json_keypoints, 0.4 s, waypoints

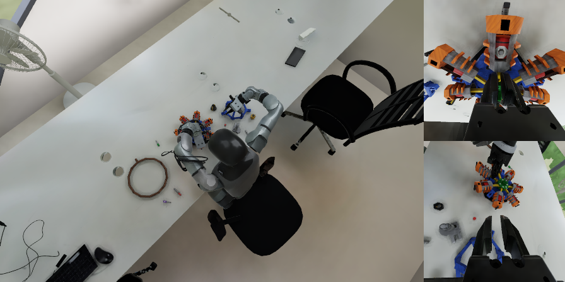R 257 -212 148, 24 74 -63, 93 2 38, 13. L 285 -9 59, 9 -5 -99, 37 93 -2, 5. Camera -76 196 1235, 23 -20 -95, -68 -74 -1
{"right": {"points": [228.4, -300.3, 223.6, 241.7, -212.1, 141.6, 272.5, -211.4, 154.1]}, "left": {"points": [274.6, -2.4, 178.5, 289.9, 3.2, 59.0, 280.6, -20.3, 59.3]}}

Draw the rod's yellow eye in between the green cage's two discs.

{"right": {"points": [228.3, -300.4, 223.6, 241.4, -212.2, 141.5, 272.6, -211.5, 154.1]}, "left": {"points": [274.4, -4.1, 180.6, 290.3, 0.3, 61.3, 282.9, -18.3, 61.3]}}
